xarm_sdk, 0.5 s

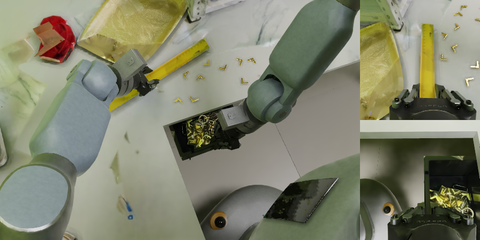R 299 -113 -74, 19 34 -92, 88 -48 0, 10. L 534 -134 34, 3 -56 -83, -96 21 -18, 31. Camera 190 147 978, 21 -23 -95, -75 -66 0
right.set_servo_cartesian([299.1, -113.2, -74.1, 179.8, -22.7, 61.7])
right.set_gripper_position(85)
left.set_servo_cartesian([534.3, -134.5, 34.0, -167.8, -32.4, -109.2])
left.set_gripper_position(256)

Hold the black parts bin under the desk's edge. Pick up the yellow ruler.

right.set_servo_cartesian([299.1, -113.2, -74.1, 179.8, -22.6, 61.7])
right.set_gripper_position(0)
left.set_servo_cartesian([537.8, -132.8, 19.0, -168.0, -32.0, -112.2])
left.set_gripper_position(0)
